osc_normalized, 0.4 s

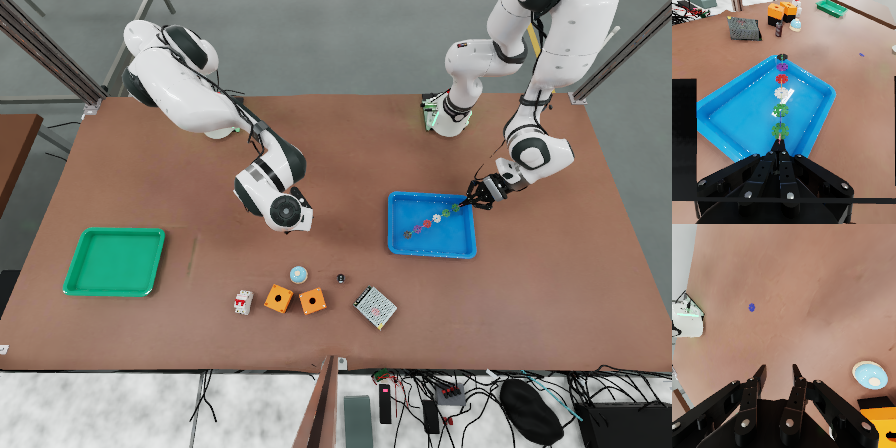R 514 -191 183, -29 -27 -92, 71 59 -39, 45. L 422 504 79, 15 -60 -78, -86 -47 21, 2. Camera 848 29 1043, -34 -1 -94, 0 100 -1

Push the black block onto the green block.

[0.000, 0.000, 0.000, 0.000, 0.000, 0.000, 0.00, 0.000, 0.000, 0.000, 0.000, 0.000, 0.000, 1.00]
